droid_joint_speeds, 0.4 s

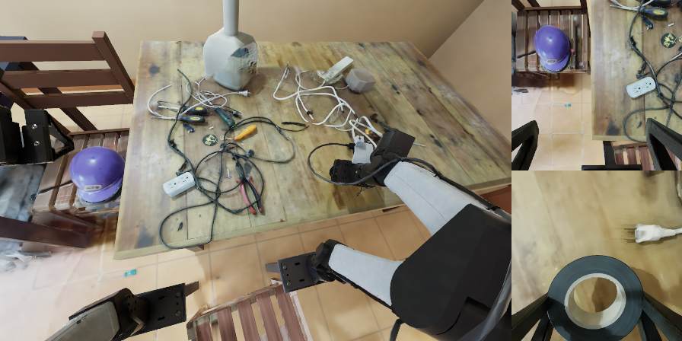R joints -38 76 39 -27 -8 -16, 246 -394 57, 44 -16 -89, -34 -94 0, 71. L joints 13 76 97 -84 5 12, 270 278 302, 46 2 -89, 0 -100 -3, 98. Camera 49 1 566, 43 -19 -88, -21 -97 11

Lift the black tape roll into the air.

[0.00, 0.00, 0.00, 0.00, 0.00, 0.00, 0.32, 0.00, 0.00, 0.00, 0.00, 0.00, 0.00, 0.00]
